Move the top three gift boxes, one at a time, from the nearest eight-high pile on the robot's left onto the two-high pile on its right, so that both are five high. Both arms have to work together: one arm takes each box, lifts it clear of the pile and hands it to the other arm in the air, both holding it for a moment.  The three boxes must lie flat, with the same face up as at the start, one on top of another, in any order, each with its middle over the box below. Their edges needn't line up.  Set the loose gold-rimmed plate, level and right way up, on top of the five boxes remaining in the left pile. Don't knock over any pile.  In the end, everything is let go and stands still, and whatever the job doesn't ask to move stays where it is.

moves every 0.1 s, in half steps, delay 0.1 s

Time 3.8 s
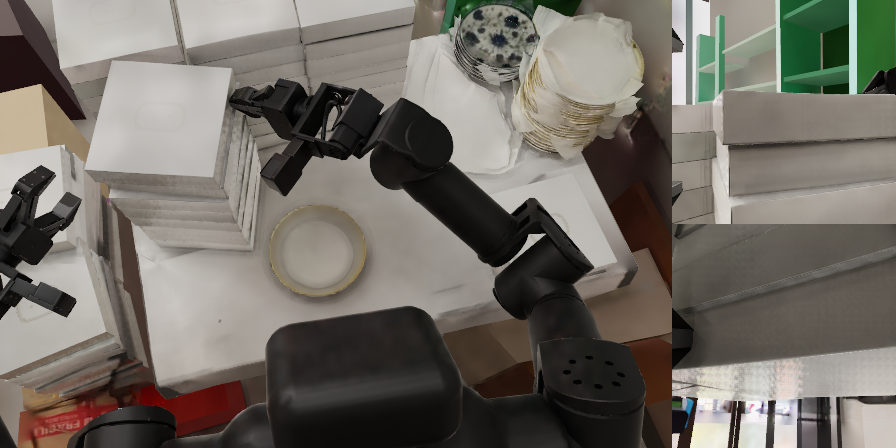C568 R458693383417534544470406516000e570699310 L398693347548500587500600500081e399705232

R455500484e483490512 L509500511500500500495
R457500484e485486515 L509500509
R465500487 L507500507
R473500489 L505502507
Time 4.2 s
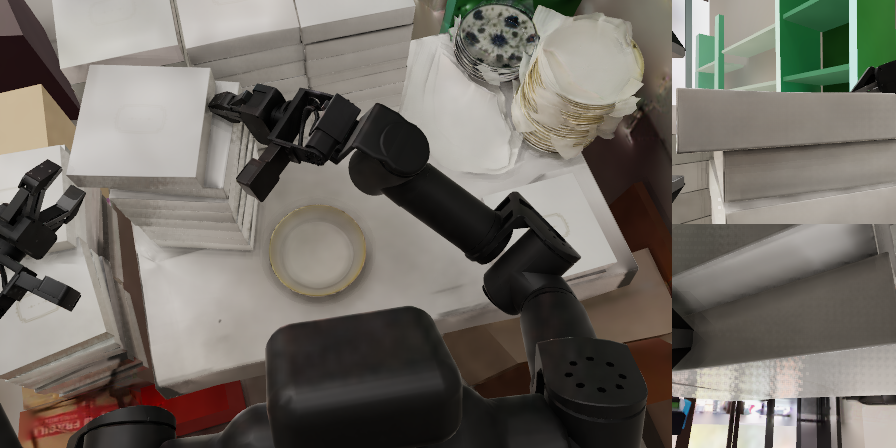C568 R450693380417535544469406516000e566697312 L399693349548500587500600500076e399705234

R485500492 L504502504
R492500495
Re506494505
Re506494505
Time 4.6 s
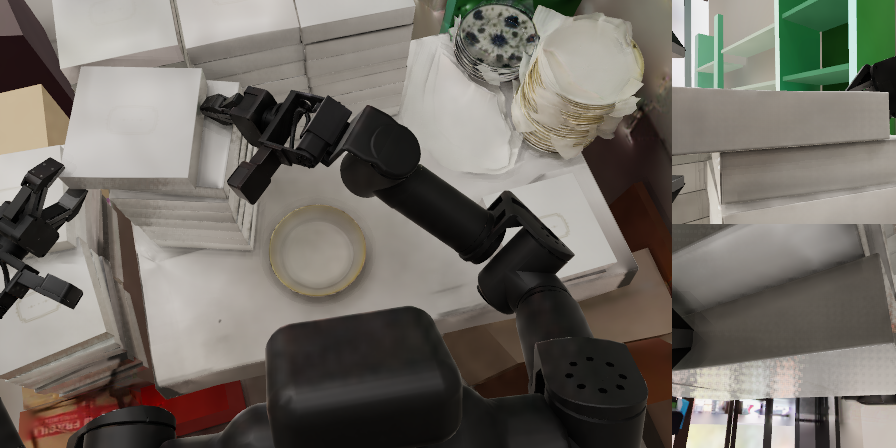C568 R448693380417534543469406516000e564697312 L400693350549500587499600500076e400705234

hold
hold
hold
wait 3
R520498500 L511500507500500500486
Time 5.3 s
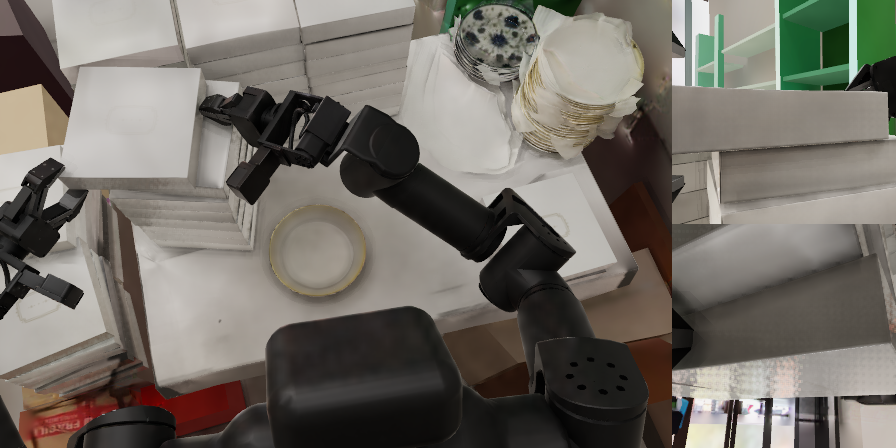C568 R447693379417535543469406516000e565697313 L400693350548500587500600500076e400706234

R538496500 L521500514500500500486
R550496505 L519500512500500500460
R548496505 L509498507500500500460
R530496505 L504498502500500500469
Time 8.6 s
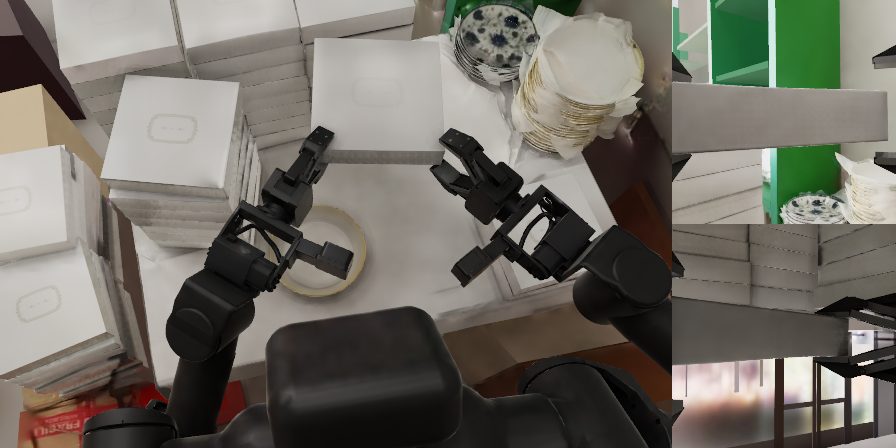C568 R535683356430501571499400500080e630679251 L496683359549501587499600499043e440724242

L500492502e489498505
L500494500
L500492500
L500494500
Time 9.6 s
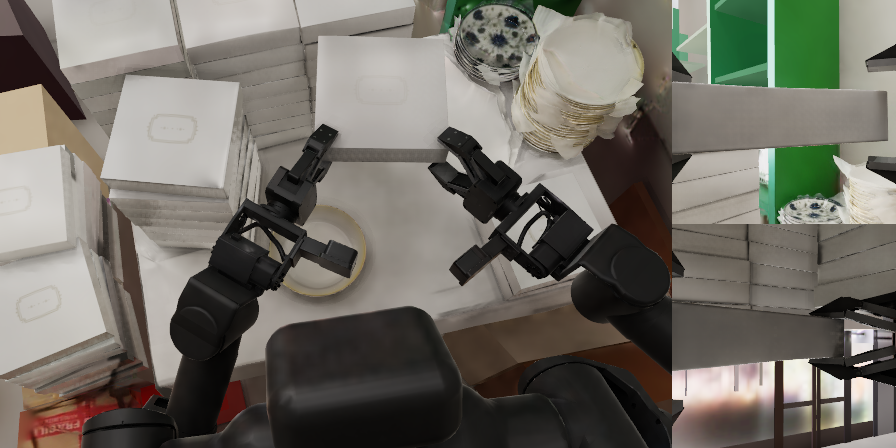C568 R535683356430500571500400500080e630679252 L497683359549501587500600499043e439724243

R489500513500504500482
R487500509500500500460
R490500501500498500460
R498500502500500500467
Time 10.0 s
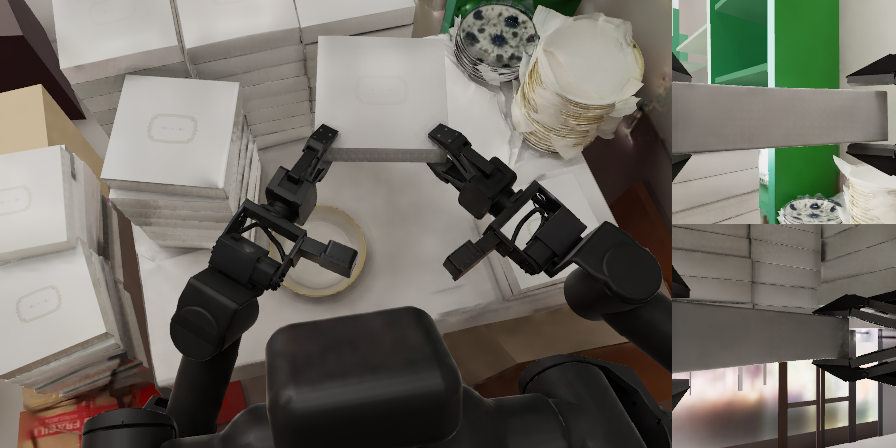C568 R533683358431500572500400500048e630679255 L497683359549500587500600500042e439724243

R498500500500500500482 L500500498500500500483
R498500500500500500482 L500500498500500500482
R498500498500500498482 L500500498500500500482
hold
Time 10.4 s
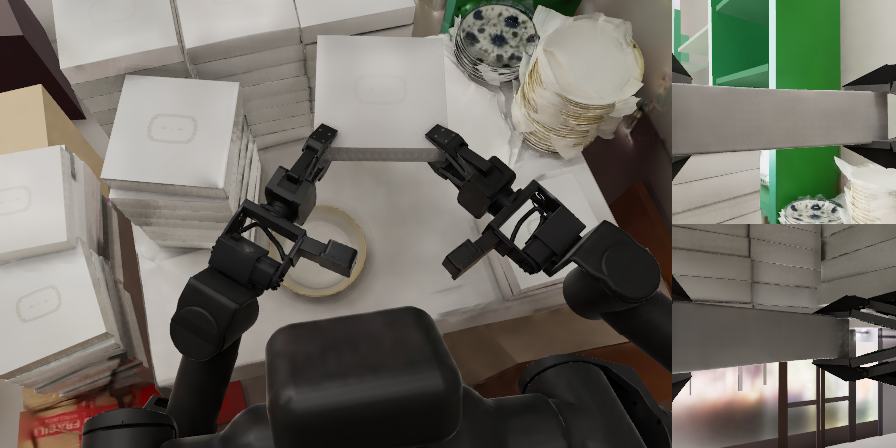C568 R533682359431500572500400500041e630679255 L497682359548500588500600500041e439724243

hold
hold
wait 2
L502500500500500500540
L500500498500500500540
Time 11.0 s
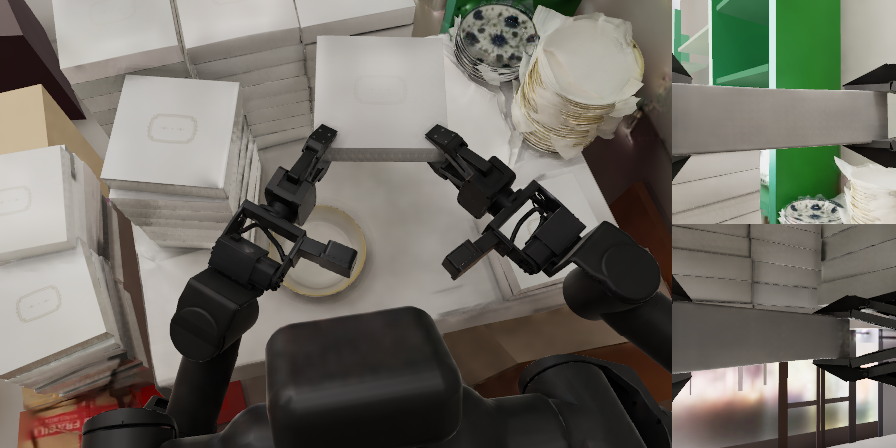C568 R533683358431500572500400500042e630679255 L497682359548500588500600500045e438724242

R518500500500500502480 L492502483500500500532e457492492
R536494500502500502480 L479508470498500502512e440488478
R571498497502502502480 L453516447
R595504491502504502490 L430518435
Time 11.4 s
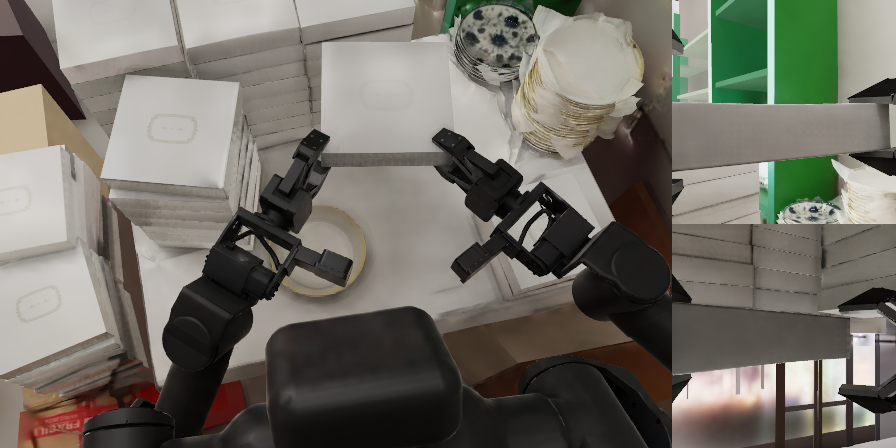C568 R537684357430501571499400501043e630679250 L494681354549499587501600501080e431722239

R608524480502512502490 L399530440
R605540470502516502490 L384536448
R597556457500516502490 L373544459498496504500
R595560455500518502490 L371544463498496504500
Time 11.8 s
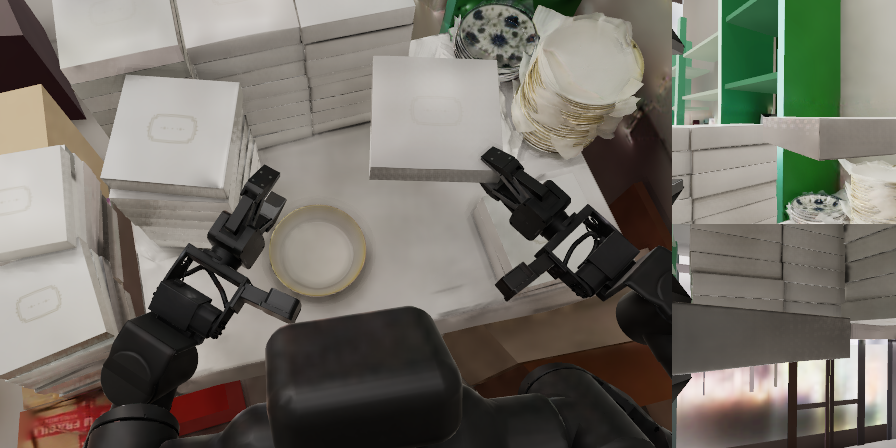C568 R556690352434500575499400500043e626680234 L476684342550497587502600502080e415713221

R593564453498518502490 L366546475495496506500
R593562453500518502490 L365546485495496506500
R593562453500518502490 L361544498495496506500
R593562451500518502490 L361544504496496504500
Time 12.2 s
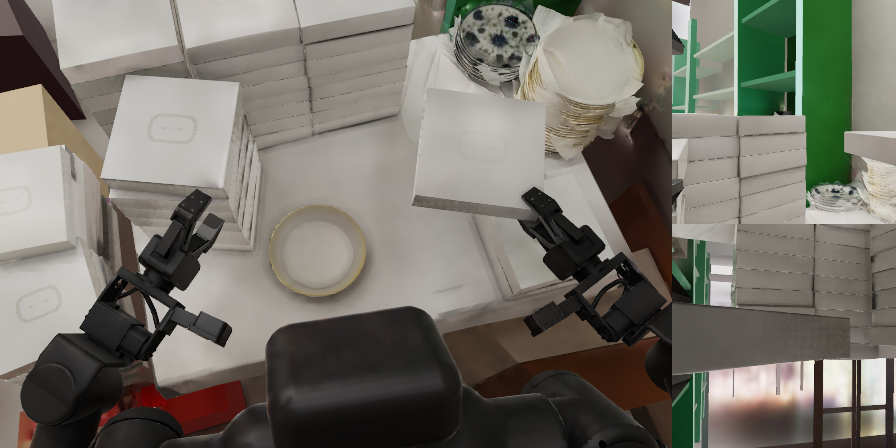C568 R574703342443501582499400500043e619679219 L452691337550498586502600501080e403699208

R591562451500518502490 L359540508498496504500
R591562451500518502490 L358540510498496504500e457456512
R587564456500516502490 L360536510498496504500e454456520
R582564462502514502490 L363538509496496504500
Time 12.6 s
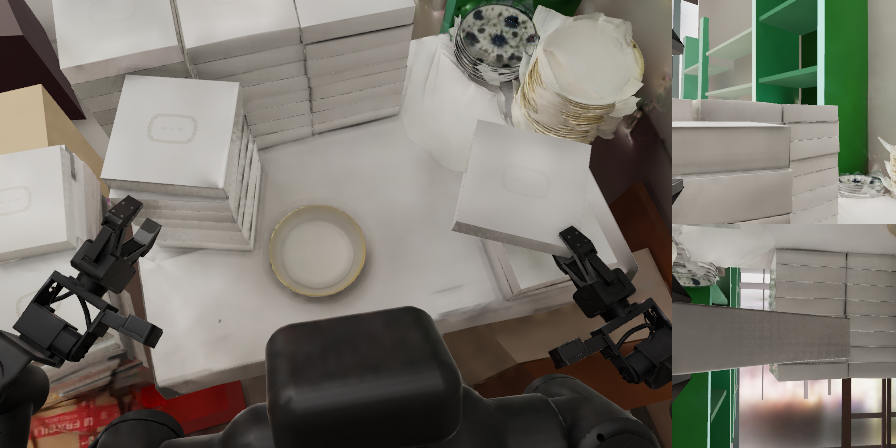C568 R591717332453501588499400501043e615678211 L426697337550498587501600501080e395691209

R569566475502508502490 L374534514496496504500
R560566486 L383528523
R551562497 L418516534
R546560501 L445512545
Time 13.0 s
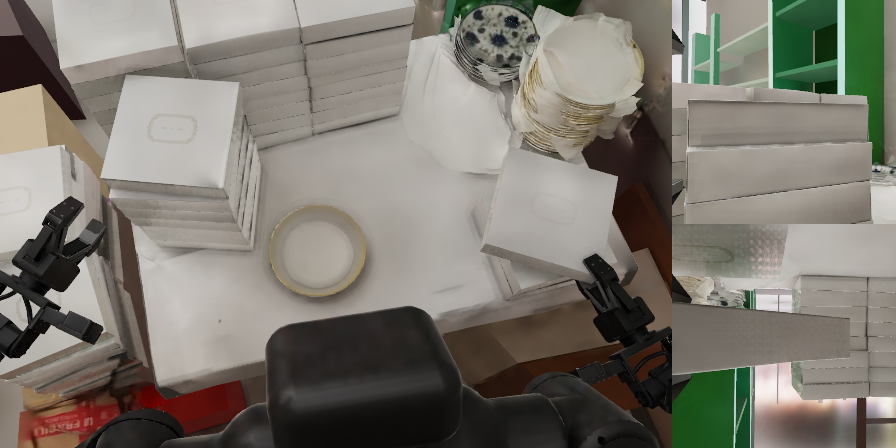C568 R605731326456501590499400501043e615680214 L403703340549499587501600500080e388684216

R534542503 L472506537
R522526506 L483504528
R510508505 L490504515
R504496504 L491502507
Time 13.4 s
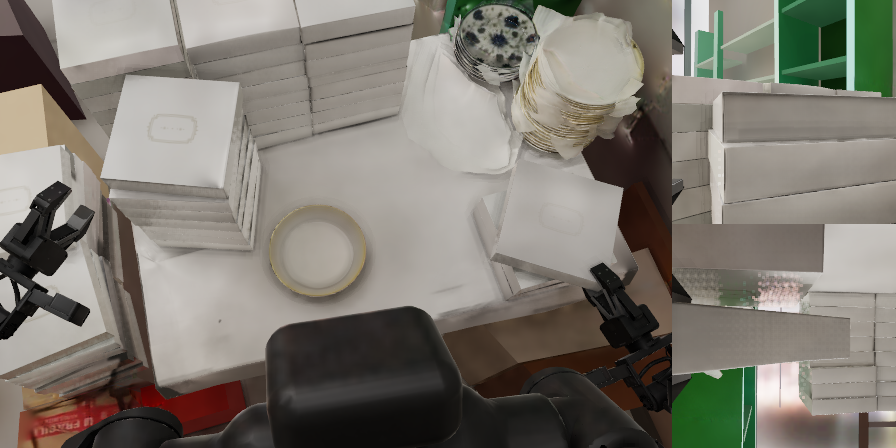C568 R611741326457502590499400501043e618683220 L399704346549500587500600500080e384682224

R502490504 L492502503
R502492504 L494502503
R502492504 L494502501
R501492506 L496502502
R500494504 L496502502
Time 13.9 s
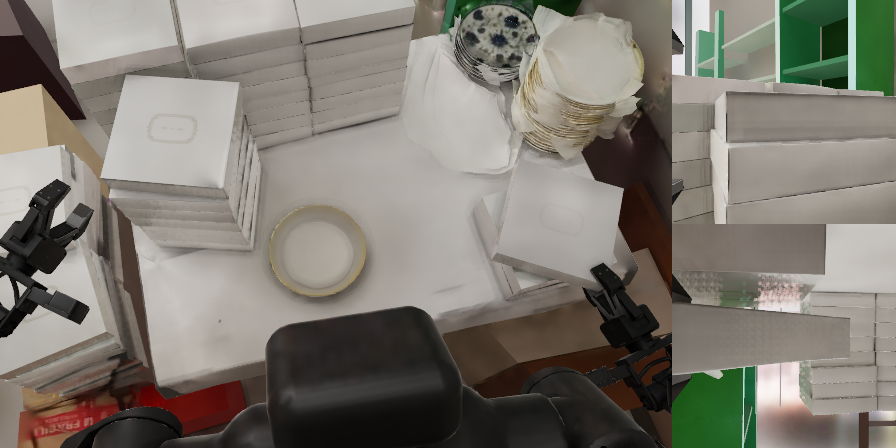C568 R611740326457501590499400501043e618684220 L398704347549500587500600500080e383681224

R500496502
hold
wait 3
R500512500
R500524500
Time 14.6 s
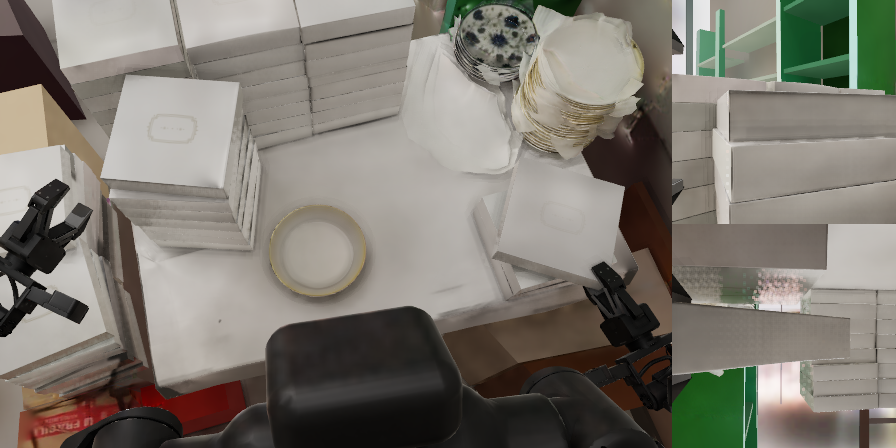C568 R611740326457500590500400500043e618684221 L398704347548500587500600500080e383681224

R502538500
R502540502
R502530502
R500518502
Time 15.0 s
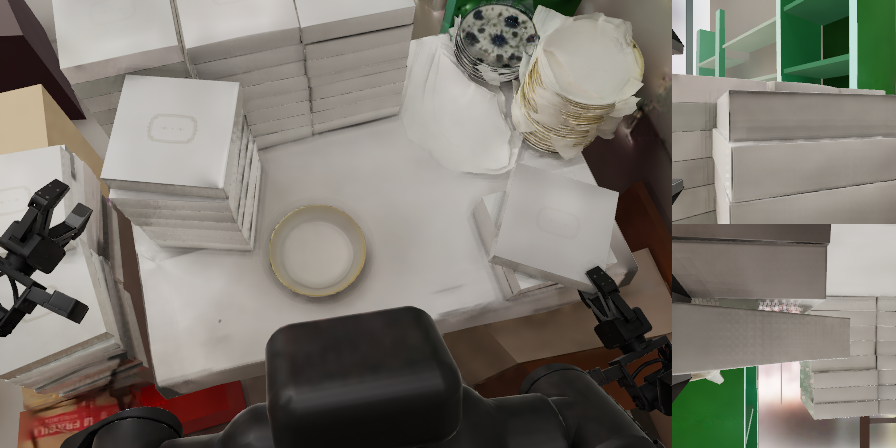C568 R611746326457500590500400500043e617687223 L398704347548500587500600500080e383681224

R502508500500502498528
R502504500498502498528
R502504498498500500522
R502508496496500498507
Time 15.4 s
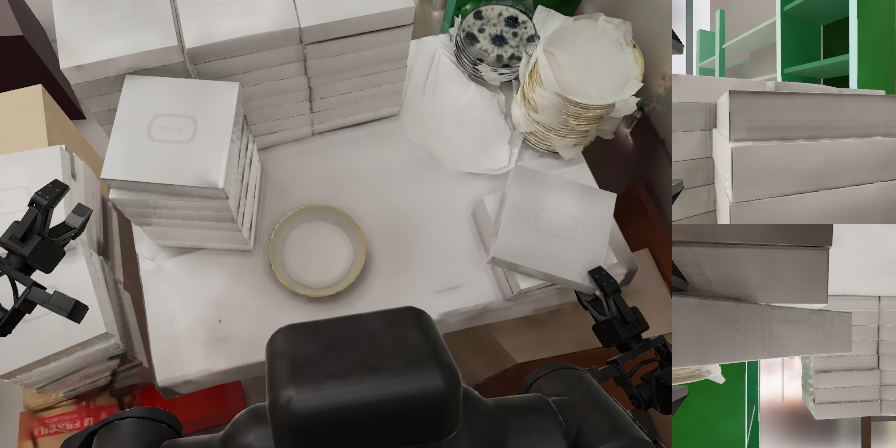C568 R611747327458499591501400499066e617688224 L398704347548500587500600500080e383681224

R503510494
R500510496
R500508496
R502506496
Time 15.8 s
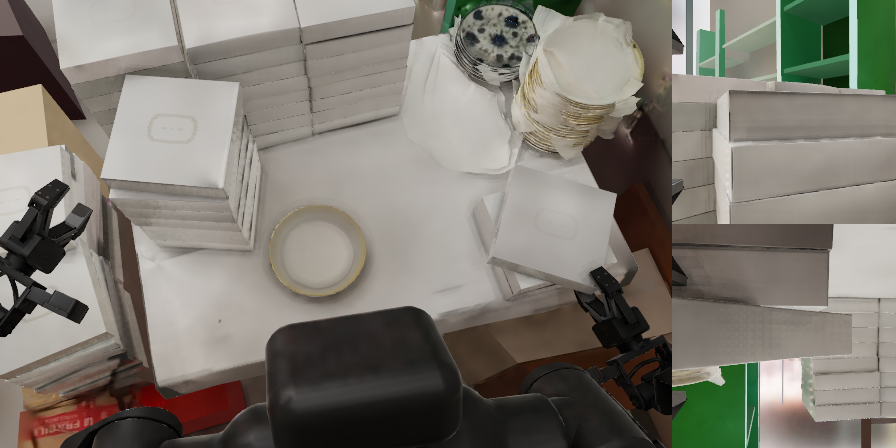C568 R611747327458500591500400500070e617688224 L398704347548500587500600500080e383681224

R500504498
R500502498
hold
hold
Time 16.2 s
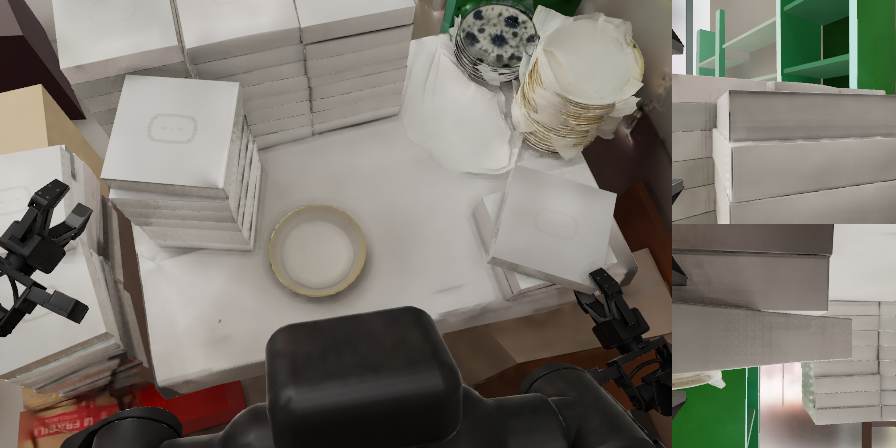C568 R611748327458501591500400500070e617688223 L398704347548500587500600500080e383681224

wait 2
R508498485
R515498469500496500500
R507488452496492498500
R495474447494490495500
R460448460494486495500
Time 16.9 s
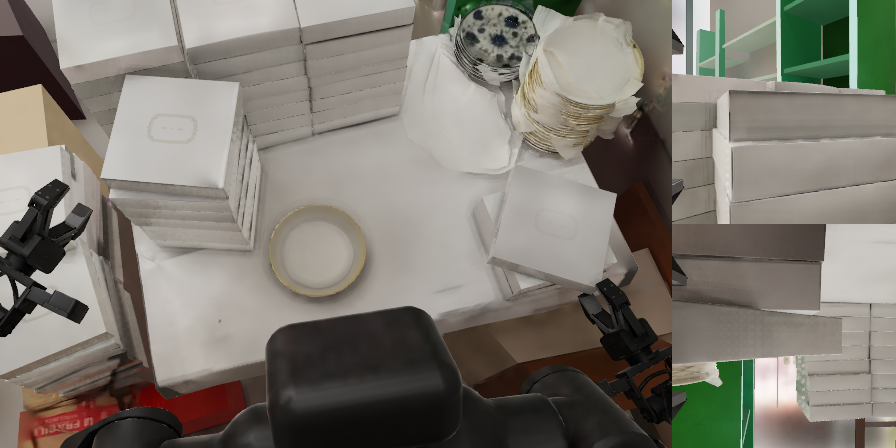C568 R612746320455502589498400501070e618684221 L398704347548500587500600500080e383681224

R432430479495484493500
R410422499495482493500
R404428511494482495500
R399442530494484495493
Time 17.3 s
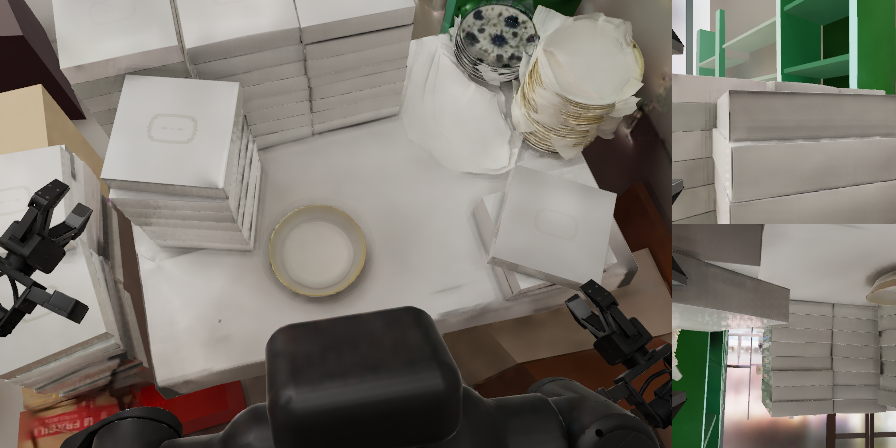C568 R598734317445508583493400506070e618674213 L398704347548500587500600500080e383681224

R395456544496486496493
R390464554498486498488
R388468559498486498492
R385468561498486498489
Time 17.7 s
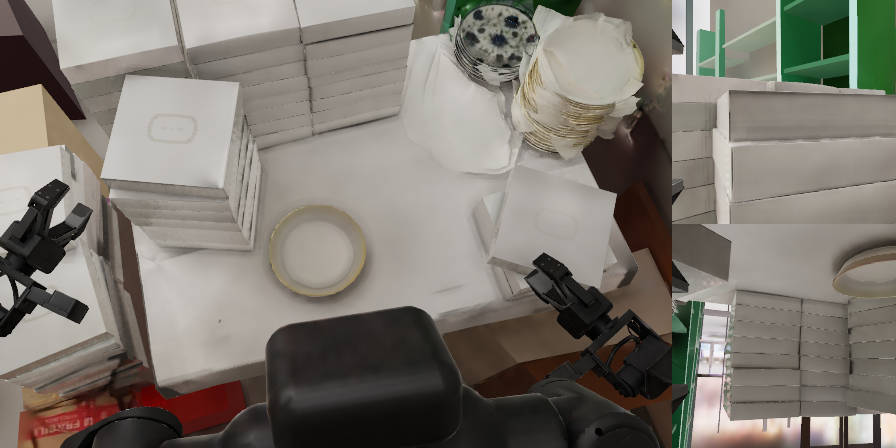C568 R578726326438514577489401509060e619674215 L398704347548500587500600500080e383681224

R385468561498486498492
R385468561496486498489
R385468561498486498492
R384466559498486500489
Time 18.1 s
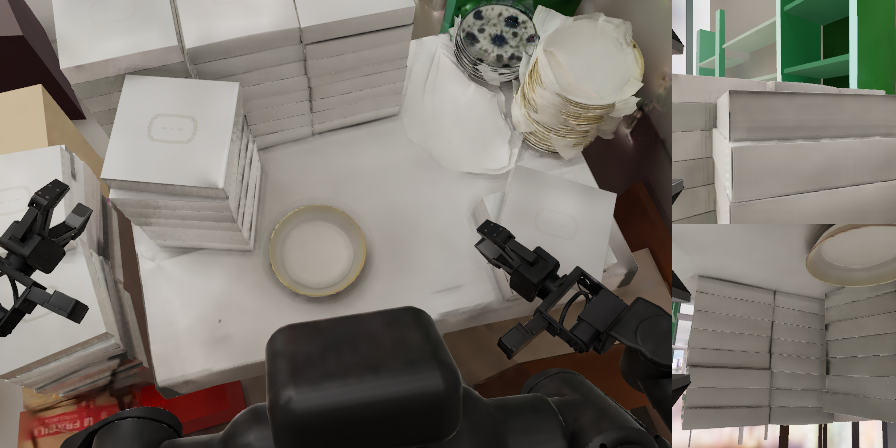C568 R556722338433519571484402512047e622681227 L398704347548500587500600500080e383681224

R384468559496486500492
R384466559498486498489
R385466561498486496492
R383464561498484498489
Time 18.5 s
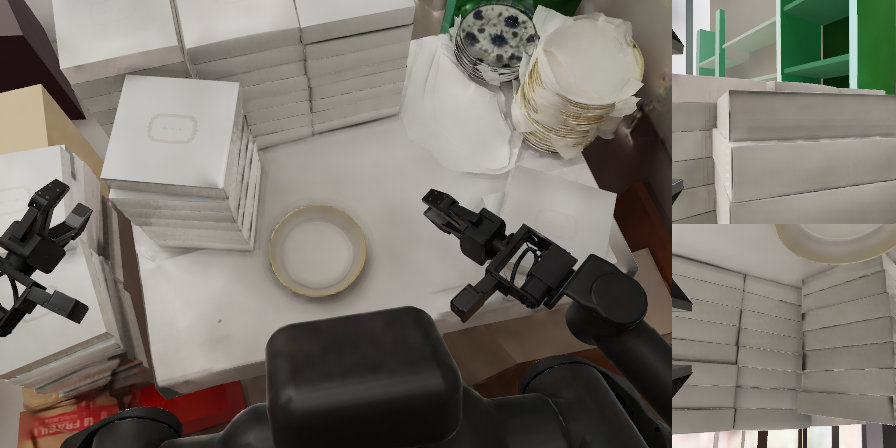C568 R535717350428524565481403514035e622690246 L398704347548500587500600500080e383681224

R387462563500486498492
R387464565498486498489
R385464563498486498492
R387462563498486498489
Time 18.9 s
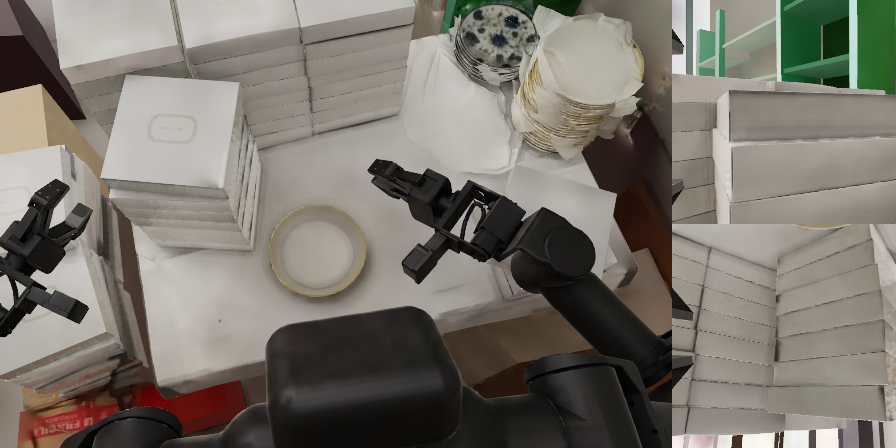C568 R513712362423528557476404516022e612701268 L398704347548500587500600500080e383681224

R387464563498486498492
R387464563498488498491
R387466561498488496494e398504600
R390470558498486496494
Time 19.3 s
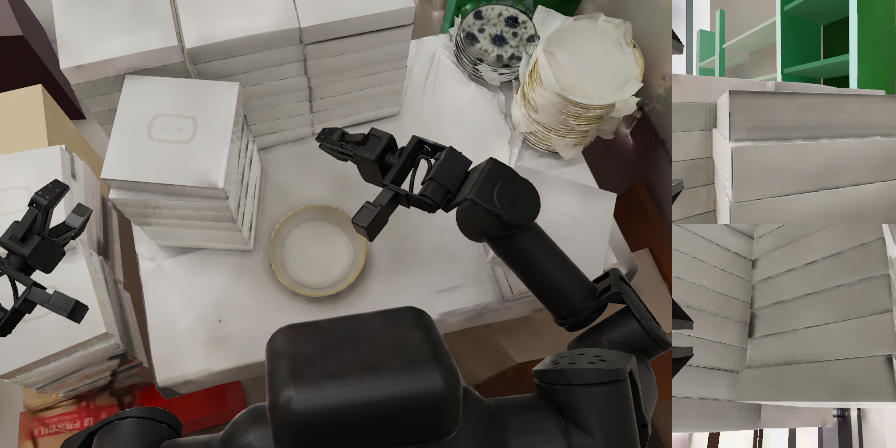C568 R491707375419532550473405516010e595706288 L398704347548500587500600500080e383681224

R394474556498488498500
R410486541498492498494
R419498528
R444506515
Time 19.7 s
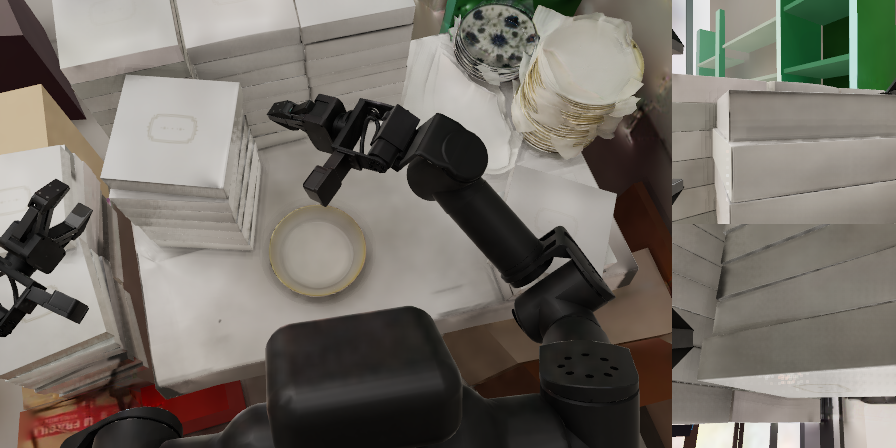C568 R471703384417534544470406516000e578704303 L398704347548500587500600500080e383681224

R463504506
R485502505
R494500501
hold
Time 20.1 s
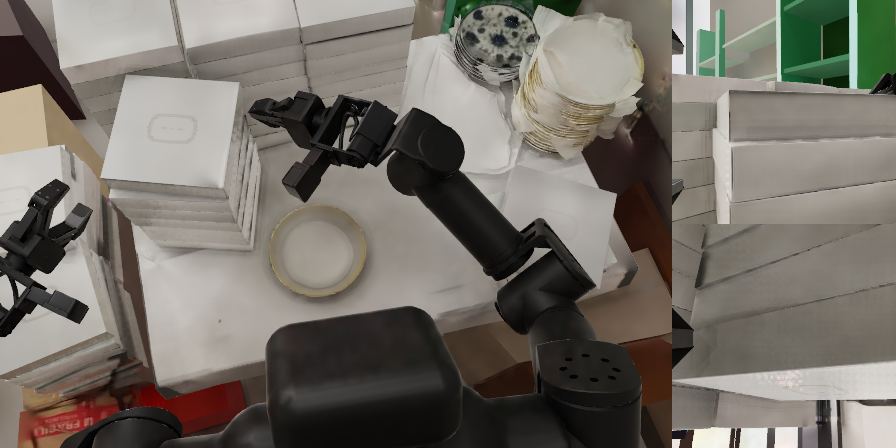C568 R465704385417534543470406516000e572703306 L398704347548500587500600500080e383681224

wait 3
R490500497 L502500502
R481500492 L502500502
R465498485 L505500507
R457498484 L505498509
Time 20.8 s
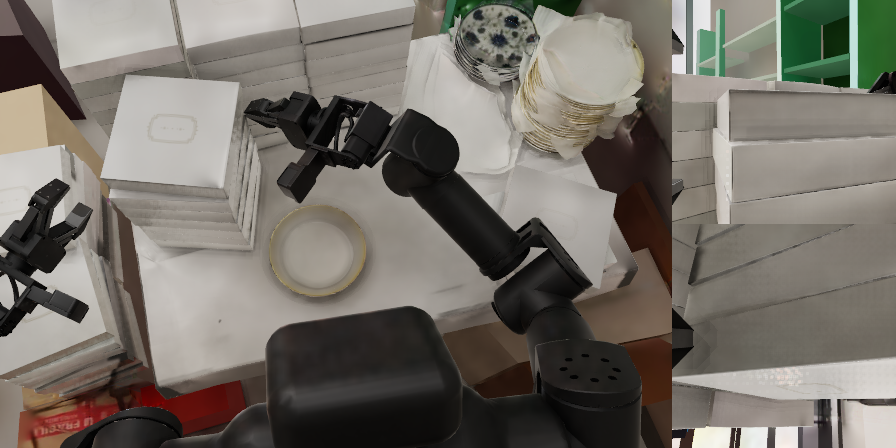C568 R463704385417534544470406516000e571703306 L398704347548501588500600499080e383681225

R454498481 L507498511
R455500484e485490513 L507498511
R455500484e488488515 L507500511502500498495
R455502484 L507498511502500498495
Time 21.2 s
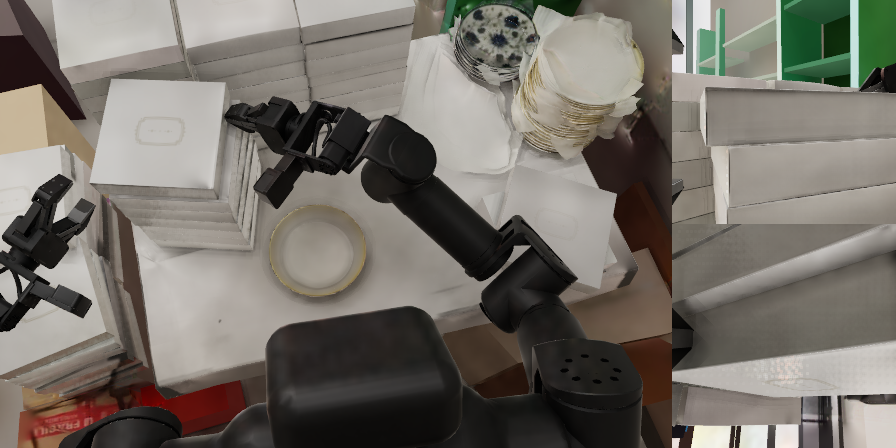C568 R454704383417534544470406516000e566703307 L399704349548500588500600500079e383681226

R463500484 L505500509
R471500487 L503500506
R487500493e499492508 L504500502
R492502495e505492509
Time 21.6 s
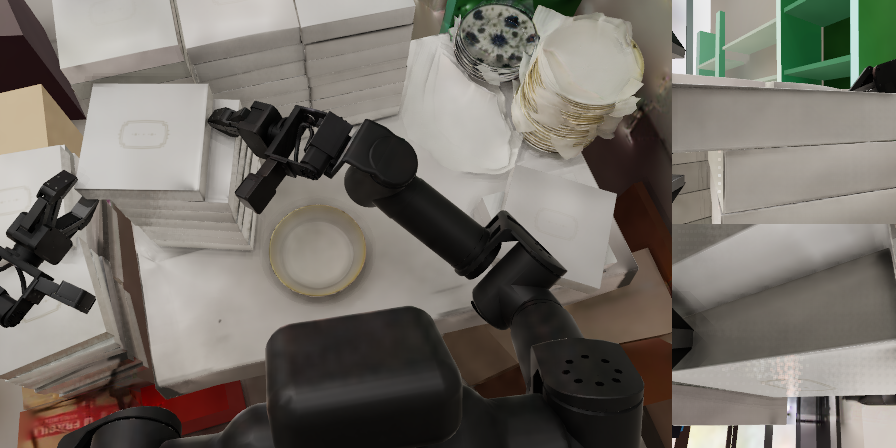C568 R448704381417534544470406516000e563702308 L400704351548500588500600500075e383682227

hold
hold
hold
hold
R518498498 L512500503500500500487
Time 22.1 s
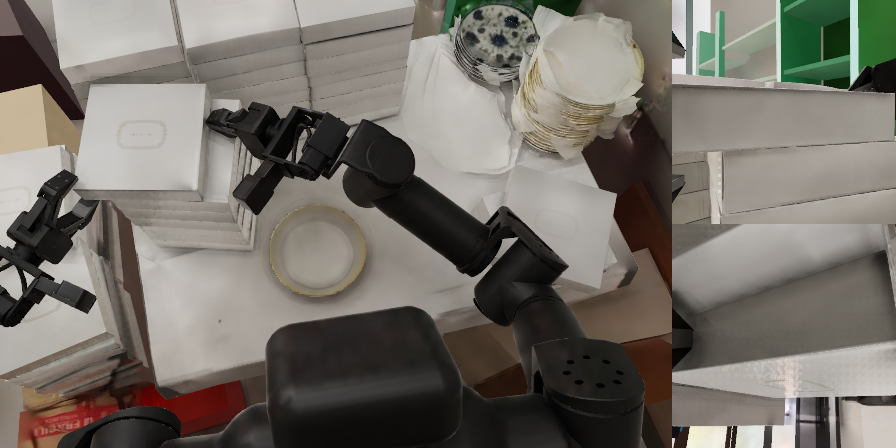C568 R448704380417534544470406515000e564701309 L400704351548500588500600500075e383682227

R536494500 L525500509500500500487
R550496503 L522500506500500500460
R550494503 L512498505500500500460
R530498501 L502498502500500500469
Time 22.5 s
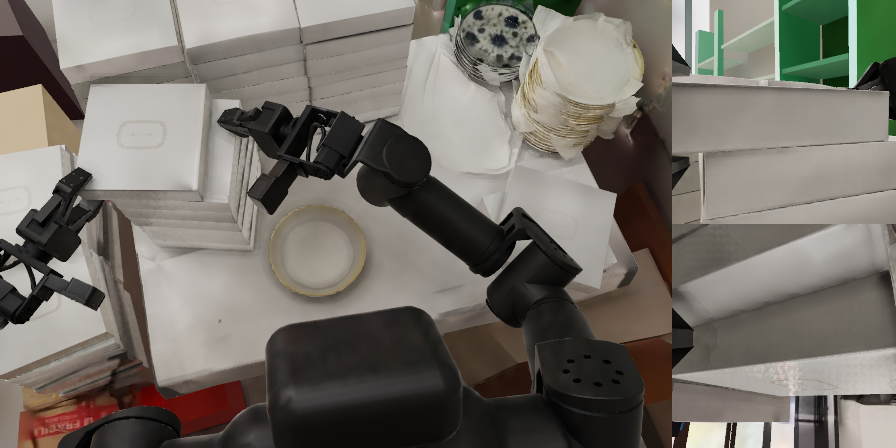C568 R454703380416534543470406515000e569701308 L403704352548500588500600500048e383683227

R512500501e514496501 L502498502500500500481
Re508494505 L502498500500500500480
L502498500500500500480
hold
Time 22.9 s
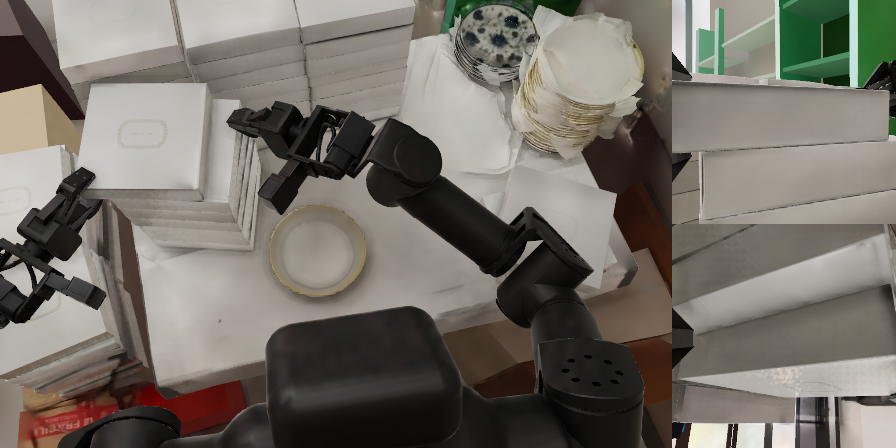C568 R457703380417534543470406516000e572701308 L403704352548501588500600500043e383683227

hold
hold
R519496496500504502514 L500490498
R535496489502506502507 L500480496
R573498475503508506512 L509462489
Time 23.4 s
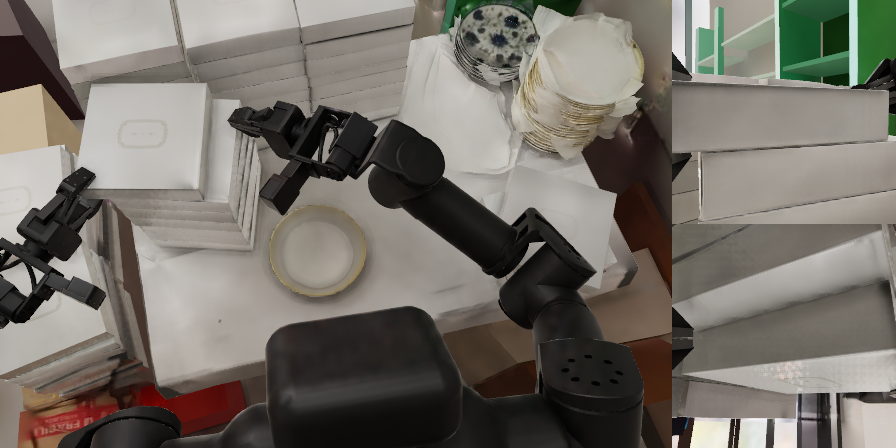C568 R459702379417533545471406515005e575702306 L403703352548501588499600499043e384683226

R600494464507510509507 L520446482
R621494458507512511518 L551448475
R623494452507512511514 L577460471
R627494452507514511521 L608474480
